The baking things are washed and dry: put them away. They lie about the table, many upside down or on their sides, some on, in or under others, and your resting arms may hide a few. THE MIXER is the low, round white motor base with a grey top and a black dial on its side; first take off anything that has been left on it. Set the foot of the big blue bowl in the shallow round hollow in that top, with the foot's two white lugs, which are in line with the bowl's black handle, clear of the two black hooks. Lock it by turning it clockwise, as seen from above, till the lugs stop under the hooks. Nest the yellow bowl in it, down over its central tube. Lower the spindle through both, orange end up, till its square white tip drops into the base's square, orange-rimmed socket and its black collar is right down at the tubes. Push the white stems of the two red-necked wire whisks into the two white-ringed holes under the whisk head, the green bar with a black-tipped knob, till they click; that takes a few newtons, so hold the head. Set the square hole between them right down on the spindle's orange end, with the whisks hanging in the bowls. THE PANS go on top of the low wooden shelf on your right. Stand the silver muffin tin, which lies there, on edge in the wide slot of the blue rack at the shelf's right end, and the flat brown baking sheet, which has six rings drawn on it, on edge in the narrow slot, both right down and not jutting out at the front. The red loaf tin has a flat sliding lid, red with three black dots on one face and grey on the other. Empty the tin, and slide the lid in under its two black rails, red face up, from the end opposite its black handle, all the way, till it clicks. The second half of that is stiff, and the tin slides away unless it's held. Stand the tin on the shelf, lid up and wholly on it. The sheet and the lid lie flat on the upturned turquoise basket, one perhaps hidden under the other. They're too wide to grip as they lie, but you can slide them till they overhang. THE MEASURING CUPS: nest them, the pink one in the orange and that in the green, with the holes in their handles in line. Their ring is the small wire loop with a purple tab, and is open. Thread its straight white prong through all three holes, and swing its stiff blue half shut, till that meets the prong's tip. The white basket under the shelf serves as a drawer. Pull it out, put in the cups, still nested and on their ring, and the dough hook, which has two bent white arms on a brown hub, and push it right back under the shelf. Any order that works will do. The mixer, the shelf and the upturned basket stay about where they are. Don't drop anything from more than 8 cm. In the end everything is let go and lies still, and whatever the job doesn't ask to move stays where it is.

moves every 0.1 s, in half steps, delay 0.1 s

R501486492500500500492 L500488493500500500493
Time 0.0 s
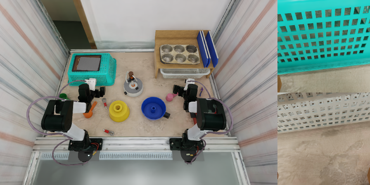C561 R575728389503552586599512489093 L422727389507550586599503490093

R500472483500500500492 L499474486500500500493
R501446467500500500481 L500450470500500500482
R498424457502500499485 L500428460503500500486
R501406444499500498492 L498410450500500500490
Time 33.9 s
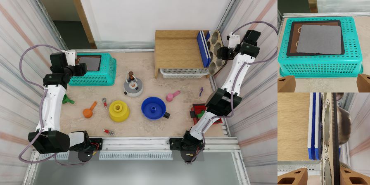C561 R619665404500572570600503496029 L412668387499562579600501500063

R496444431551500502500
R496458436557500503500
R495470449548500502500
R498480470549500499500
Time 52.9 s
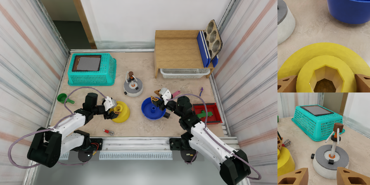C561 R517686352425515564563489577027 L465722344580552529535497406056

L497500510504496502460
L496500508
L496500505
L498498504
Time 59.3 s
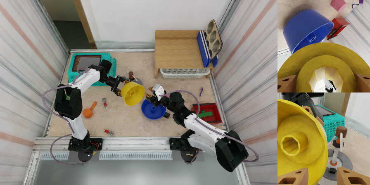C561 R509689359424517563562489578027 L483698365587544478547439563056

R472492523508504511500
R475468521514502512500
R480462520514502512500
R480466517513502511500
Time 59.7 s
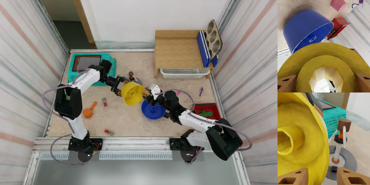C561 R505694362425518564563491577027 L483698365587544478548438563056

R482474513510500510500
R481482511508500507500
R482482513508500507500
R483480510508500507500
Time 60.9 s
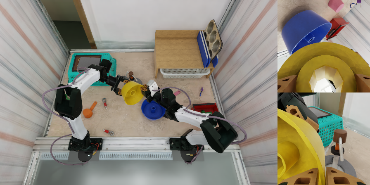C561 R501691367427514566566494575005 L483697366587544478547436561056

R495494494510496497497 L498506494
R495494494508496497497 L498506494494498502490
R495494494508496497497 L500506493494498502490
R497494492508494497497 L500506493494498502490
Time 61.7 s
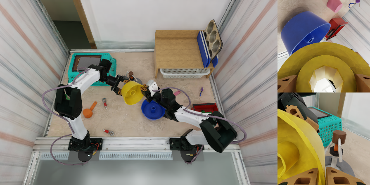C561 R501691367427513567567492574005 L483697366588543479547435560056

R495496494504494499497 L497506492491498504490
R495494494503496500497 L497504492492498506490
R495494494 L497504492492498506490
R495494494 L495504494492498506490
R495494494 L494504495494498505490
R495494494 L495502494494498505490
R496494495 L495504494494498505490
R496494495 L498504494494498505490
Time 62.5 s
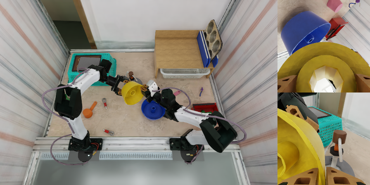C561 R501691367427513567566492575005 L483697366588543479547435560056

R496496495 L498504497495498504490
R498496497 L498504497
R498496497 L499506498
R499496498 L499504498
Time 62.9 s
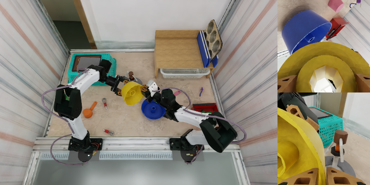C561 R501691367426513566566492575005 L483697365587544479547436561056

R499494498 L498504501
R499494498 L500504503
R500494500
R500494500
R500494500
R500494500 L500502503498500501525
R500494500 L501502502500500500525
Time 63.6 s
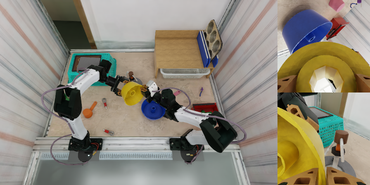C561 R501691366426513566565491576005 L483697365587544478547438562057

L501502504502500499522
R519512523482516509497 L510490517522508486500
R526524533474522509497 L514484522530510483500
R524524529473522510497 L514484522530510483500
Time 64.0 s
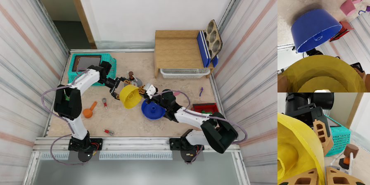C561 R497687362419508559556478580004 L481700362585548476548451572080

R523524528473520510497 L513482521530510483500
R519524523473516510497 L513482521528508484500
R515524517476512508497 L510484517525508487500
R507522510478508507497 L508486514517506490500
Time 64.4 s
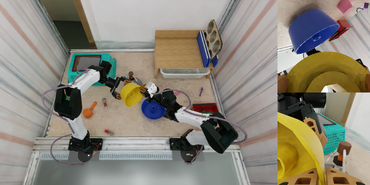C561 R500688365423508563561482577004 L482699363586546477548445568080

R502522503482504506497 L504490509512504493500
R498516501487502502497 L502492506508502497500
R498510497492500503497 L501496502
R498504497
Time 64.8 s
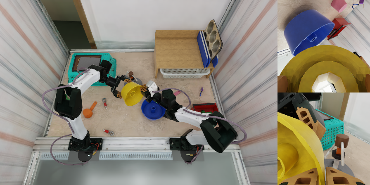C561 R501690366425512565564489576004 L483698365587544478548438563080

hold
hold
R498498497
R498496497
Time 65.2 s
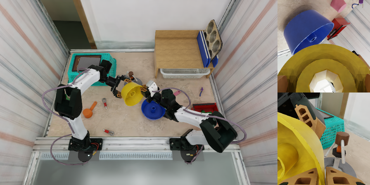C561 R501691366425512565565491576004 L483698365587544478547438562080

R499496498
R499494498
R499494498
R500494500
R500494500
R500494500
R500494500
R500494500
R500494500
R500494500
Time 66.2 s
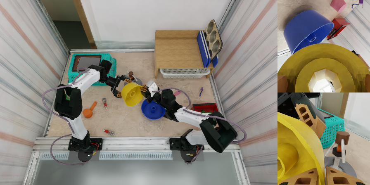C561 R501691366425513565565491576004 L483698365587544478547438563080

R500496500
R500496500
hold
hold
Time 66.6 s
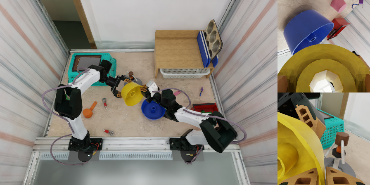C561 R501691366425512565565491576004 L483698365587544478547438563080

hold
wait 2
R503502498496502498497 L484498509
R508504494490504497497 L470498517501498502500
R516506491482510496497 L446498532
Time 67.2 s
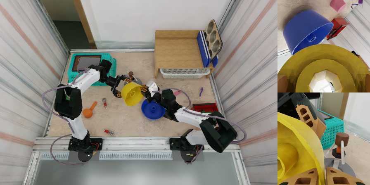C561 R501690366425512565565490576004 L482697366587544479547437562080

R524510485472514493497 L427506536495500506500
R518512487474512494497 L444520521490502507500
R521520487468514494497 L438534496487500517500
R523524488462516493497 L428542476486496528500
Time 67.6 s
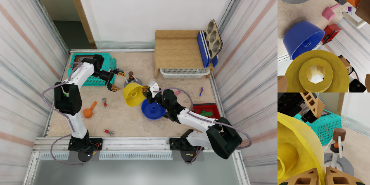C561 R504690364428517568568494573004 L473694374588546485545434561080

R525518487462518493497 L423538477487492529500
R528506484462520493497 L409536475490488537495
R531502485460522492497 L405532468492486540495
R529504486462520493497 L420528459492490536500
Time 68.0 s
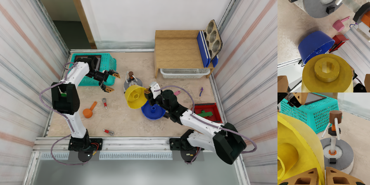C561 R507694362435530569573501568004 L462698375582557489549442565077

R533510484460522492497 L419530457491490539500
R533516478457522492497 L413538459488488541500
R531512478462520493497 L422538461487488537500
R534508475462520493497 L414538461488486538492
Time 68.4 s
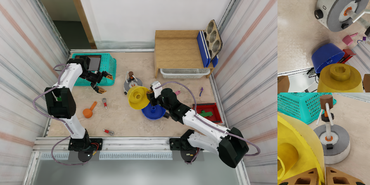C561 R511695360442544569579509560004 L450699373571570496554449567076

R537508476460522492497 L410538459488486541492
R533504478462520493497 L420534459487486537500
R536504474462522493497 L415534458487484539500
R540508470460524492497 L411538456485484541500
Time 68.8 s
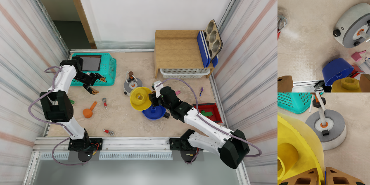C561 R515697358450556566584515552004 L438702372559581503556457570068

R539508472464522492497 L420536459486486538500
R540508470461522491497 L413536459487484539492
R545512470457524489497 L409538460488482541492
R542512472460522490497 L417534461487484537500
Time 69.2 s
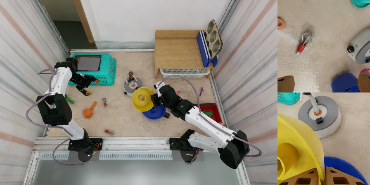C561 R519697355456566561589520542004 L427704370544590506557467575063

R543518471459522488497 L411534466490482540500
R547522466456524487497 L407536471492482543500
R542518466459522488497 L417534471493484538500
R543516464457522489497 L410532472495484541493
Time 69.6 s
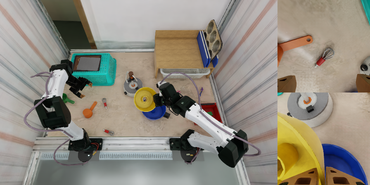C561 R523699353464576555593522530004 L415707367528596508555477580061

R546518461455522489497 L404532474496482542493
R544516463457520489497 L412532475495484541500
R543516456455520489497 L409530477495482541500
R539516452453518490497 L412530478495484541500
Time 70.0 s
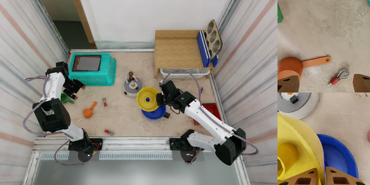C561 R528700351473585546596522516004 L402710365509599510551487585055

R536514454456516490497 L419528477496484538500
R534514455459514491497 L425524478496486535494
R531512455462514493497 L434520481496488532494
R530508456465512493497 L439518480496488528500
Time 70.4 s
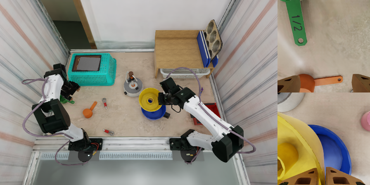C561 R532702350478591536598521506004 L393712364495599511547493588049

R526506458468510494497 L447518479496490525500
R523504461470508492497 L455518479495490521500
R520504460472508493497 L460516480495492521500
R520504460472508493497 L464514482494494519500
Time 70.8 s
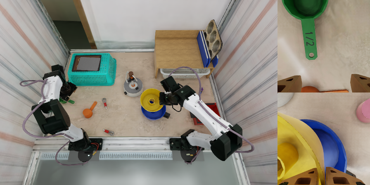C561 R533702349480593532598520502004 L388713363488599511545496589049

R523504461474508494497 L464514482496494518500
R520502463475506493497 L470514480493494515500
R518502464475506493497 L472514478493494515500
R517500463476504495497 L473514480495494514500
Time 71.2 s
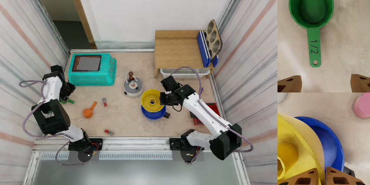C561 R534703348482594529598519499004 L385714363483598511543497590049

R517500465476504495497 L477514479494496512500
R517500465479504495497 L480514480493496510500
R515498467479504495497 L484512482494496509500
R514500465481502494497 L486512481494496509500
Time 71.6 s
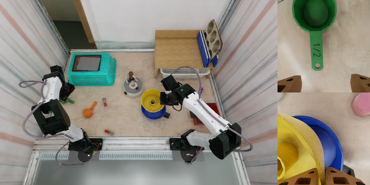C561 R535703347482595527598519498004 L384714363481598511542498591049

R515502467481502494497 L486512481494498509500
R516506468484502495497 L486512481493498508500
R514508472485502493497 L488510484495498506500
R512508479489500495497 L491504491496498505500
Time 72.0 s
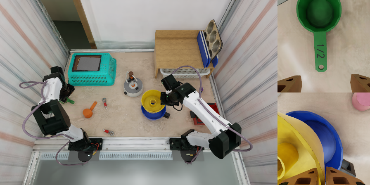C561 R535702345483596523598519496004 L383715362479597510542500591049

R507504485494500495497 L496504495
R504502492
hold
hold
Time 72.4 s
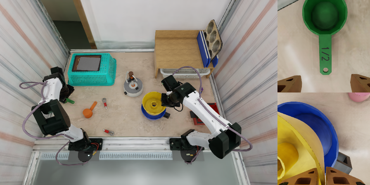C561 R536703343484597519598517494004 L382716361477597508541502591049

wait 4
R501506504
R500512507500500500497
R500512507
R500518507
R499522506
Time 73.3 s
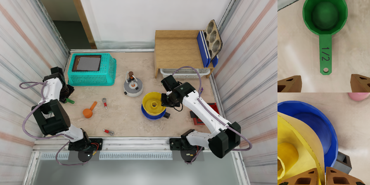C561 R536703343485597518599516494004 L382716361477597508541502591049

R499522506
R499528506
R501532504
R501532504
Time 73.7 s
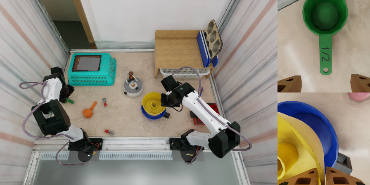C561 R536704343485597518598516494004 L382716361477597508541502591049

R501532504
R499532506
R499530506
R501530504
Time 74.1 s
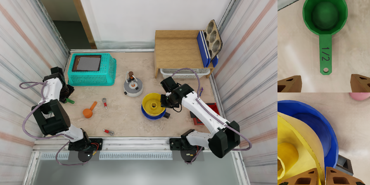C561 R536707344485597519598516494004 L382716361477597508541502591049

R502532503
R501532502
R501532502
R501532502
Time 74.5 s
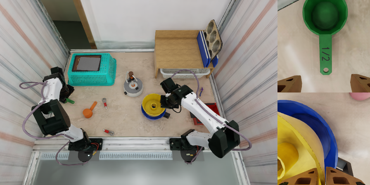C561 R536710344485597519599516494004 L382716361477597508541502591049

R501530502
R501532502
R501532502
R501532502
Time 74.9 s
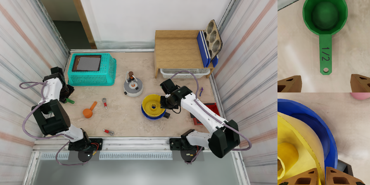C561 R536712344485597519599516494004 L382716361477597508541502591049

R501532502
R501532502
R501532502
R501532502
